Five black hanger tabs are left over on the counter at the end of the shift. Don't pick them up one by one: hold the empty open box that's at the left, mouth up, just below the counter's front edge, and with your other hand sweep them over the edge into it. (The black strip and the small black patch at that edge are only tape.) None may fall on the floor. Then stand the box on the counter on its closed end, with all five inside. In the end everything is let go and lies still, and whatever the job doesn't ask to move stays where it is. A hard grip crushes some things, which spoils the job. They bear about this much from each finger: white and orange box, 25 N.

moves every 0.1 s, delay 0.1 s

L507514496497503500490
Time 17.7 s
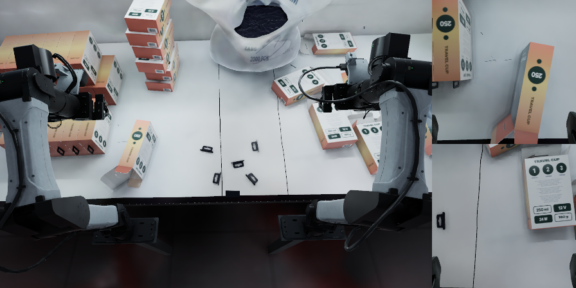C561 R585637353496588547600502505098 L409640348499589545600500503098

L514528492494506501490
L525547486491510501495
L531556482490512502500
L531562481489512502500
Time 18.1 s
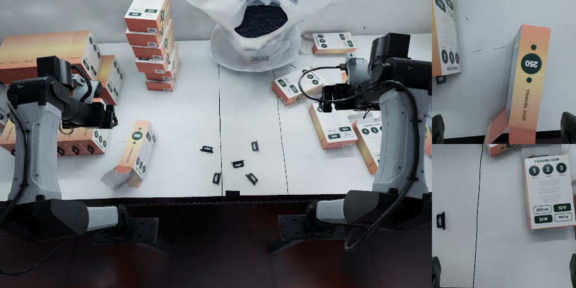C561 R585637353496588547600502505098 L415652346503593536600499495089

L528564483489511502500
L517554491493506502500
L508542497498502501500
L501521500
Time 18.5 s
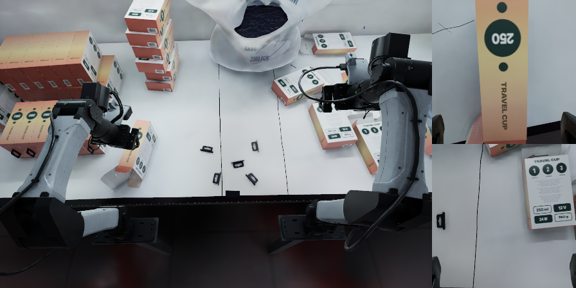C561 R585637353496588547600502505098 L424674341506597524598499482089

L500508498
hold
L500497501
L500498500
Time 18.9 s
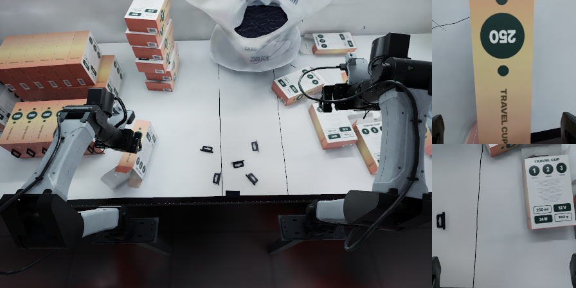C561 R585637353496588547600502505098 L424678341505597523598499482089

L500498500
hold
hold
hold
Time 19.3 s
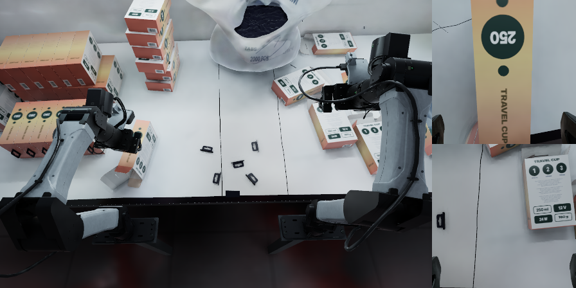C561 R585637353496588547600502505098 L424677341505597525598499482089

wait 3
L501511502
L502522504
L502532504
L502535504
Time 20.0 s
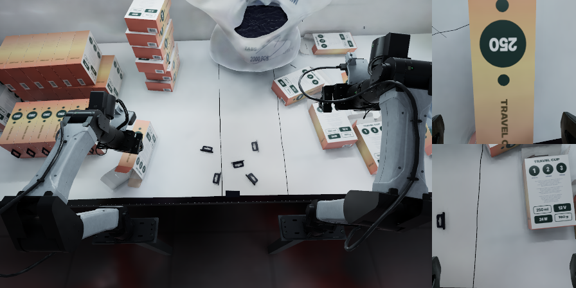C561 R585637353496588547600502505098 L424681343505596528598500482089

L502535504496500500500
L501534503495500500500
L501523502496500500500
L500513499497500500500
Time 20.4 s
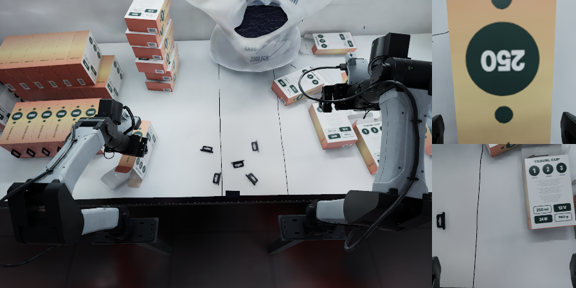C561 R585637353496588547600502505098 L425692345505596527598500482089

L500506499
L500504499
L500503499
L500503500
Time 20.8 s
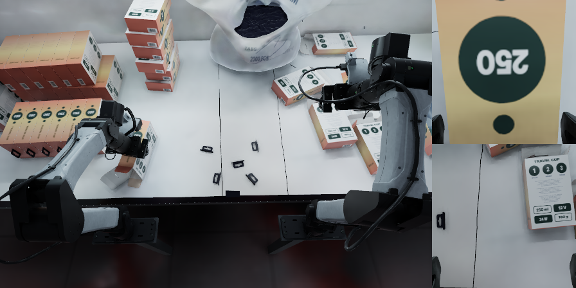C561 R585637353496588547600502505098 L425693345505596526598499482089

L500503500
L500503500
hold
hold
hold
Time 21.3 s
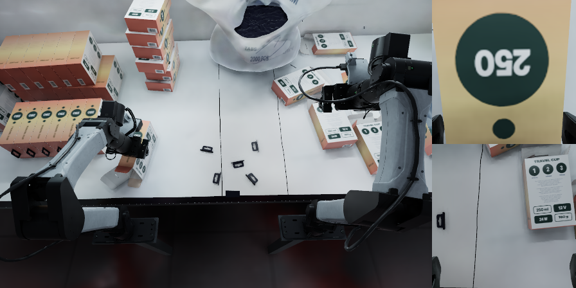C561 R585637353496588547600502505098 L425694344505597525598499482089

hold
R495504499500495500460 L500500500500500500465
R490508499501491501460 L500500500500500500465
R482514497502484501460 L500500500500500500484
R475515496504478502460
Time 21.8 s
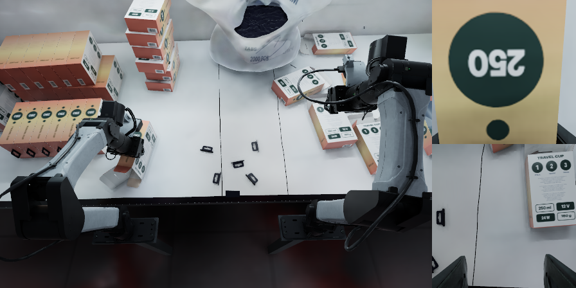C561 R584640353494589545600503508053 L425694344505597525598499482055

R467516494505472502460
R462517495506468502479
R460519495506466503495 L501490500
R460520494506465503500 L501480499499499499500
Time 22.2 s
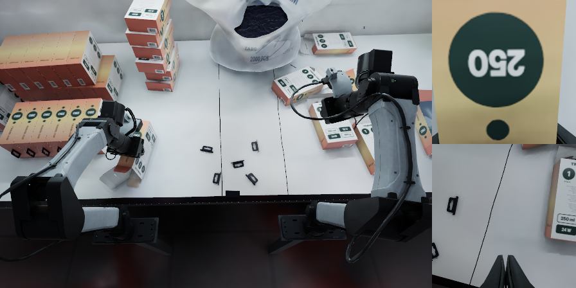C561 R576648352481588544595504532004 L425694344505597525598499482055

R460520494506464503500 L510469493492495492500
R460520494507464503500 L519462492487491485500
R460519493507464504500 L530461490482485477500
R460519492507464504500 L537465486477480472500
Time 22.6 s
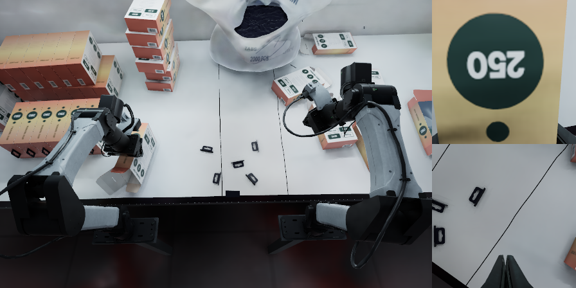C561 R565657350465586536579506561003 L428687338510599509599491488055

R460519493507464504500 L539468485474476471500
R460521493507464504500 L539470487473473471500
R461523494506465504500 L538474490472470473500
R461524493505465505500 L538477492470469474500
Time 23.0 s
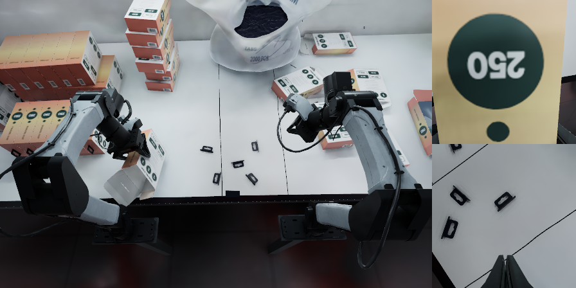C561 R554664347452584526553504585003 L438680330535592482593468516055

R465521493504469505500 L536481497469468475500
R469518493504472505500 L535483501468467475500
R475513495504477504500 L532488505467467476500
R478511496504480504500 L530492506465467476500
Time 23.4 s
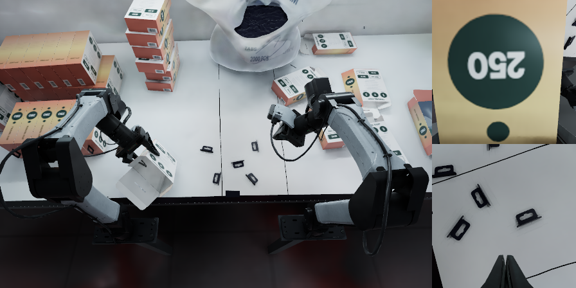C561 R544671345444582512526504596003 L448677327561573468575461554055

R484506497503486503500 L527497509461467479500
R489503497502491503500 L524499514459467482500
R493500498501495503500 L520502519459468484500
R494500498501496503500 L516505522461469485500
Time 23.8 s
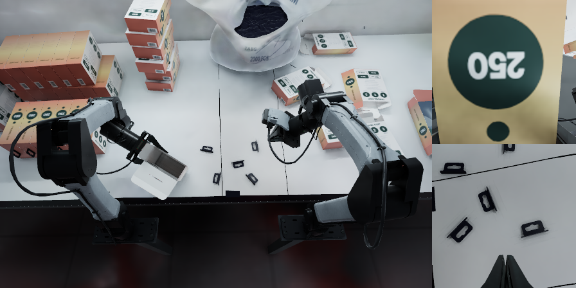C561 R541673345442581507515502599003 L456679328581547465549479585055

R494500498500497503500 L511507519473476489500
R494501498500497503500 L506508515485484492500
R495501498 L503507511493489495500
R496501499 L501509508495492496500
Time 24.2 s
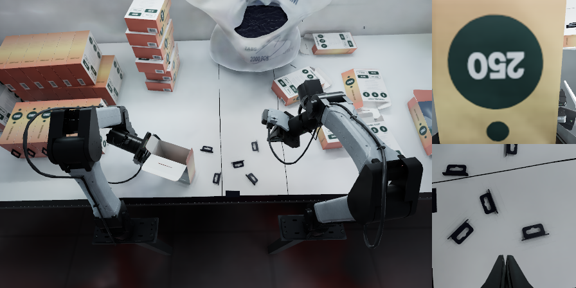C561 R540673344441580506513501599003 L460683332591531471531499595055

R498500500 L499506506497494497500
L498503505497496498500
L498502503498497499500
L498502503499497499500
